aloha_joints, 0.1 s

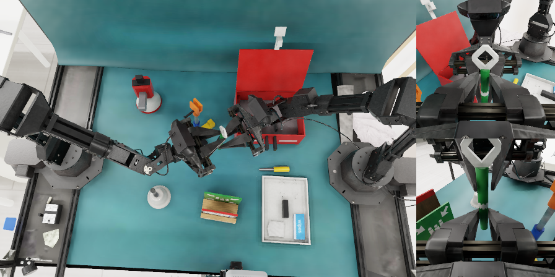R joints -26 9 39 110 58 -140, 28 -13 179, -48 85 -21, 87 49 -1, 11. L joints -14 1 35 -72 -45 54, 24 -9 236, 48 -85 -22, -87 -49 -2, 11. Camera -254 9 988, 34 2 -94, 5 -100 0
[-0.253, 0.013, 0.604, -1.249, -0.789, 0.936, 0.17, -0.448, 0.163, 0.689, 1.913, 1.007, -2.437, 0.18]

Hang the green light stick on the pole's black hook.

[-0.252, 0.012, 0.604, -1.249, -0.786, 0.935, 0.00, -0.455, 0.158, 0.697, 1.906, 1.005, -2.449, 0.00]
